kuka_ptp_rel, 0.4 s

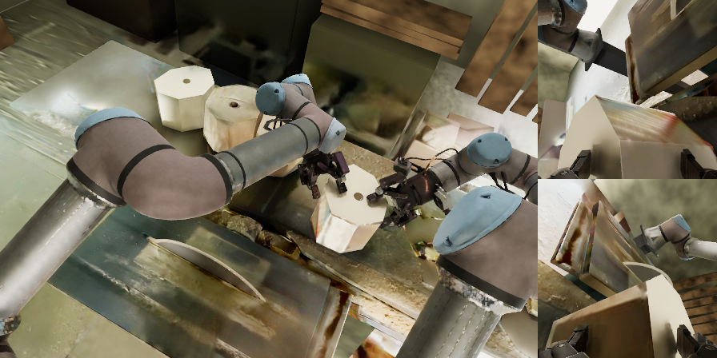R joints 73 -43 66 -52 -55 -45, 588 -231 109, -52 76 -40, 18 55 81, 88. L joints 58 -30 43 -75 -142 16, 609 -118 109, -65 -52 -55, 22 57 -79, 88. Camera 18 -4 868, 62 5 -78, 22 -97 11

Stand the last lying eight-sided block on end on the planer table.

R: PTP_REL {A1 0.01, A2 0.22, A3 0.39, A4 -0.66, A5 0.00, A6 -0.01}
L: PTP_REL {A1 0.00, A2 0.09, A3 0.64, A4 -0.75, A5 0.01, A6 0.00}
